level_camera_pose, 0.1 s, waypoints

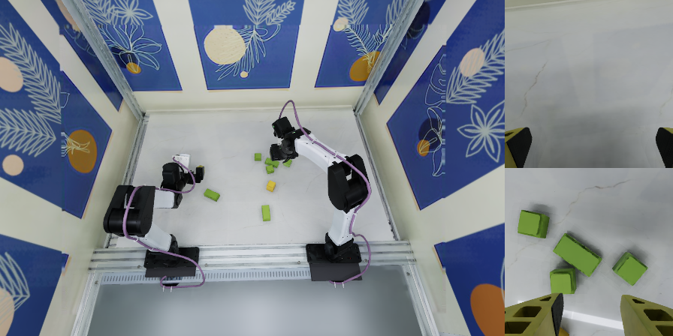R 111 865 568, -10 93 35, 98 4 18, 41. L -292 901 539, 8 49 87, 99 4 -12, 93. Camera 965, -1 86 51, 100 1 0
R528716392490593535598504518041 L427725385508549587599504488093

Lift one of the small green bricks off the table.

R522717386498600508599500517040
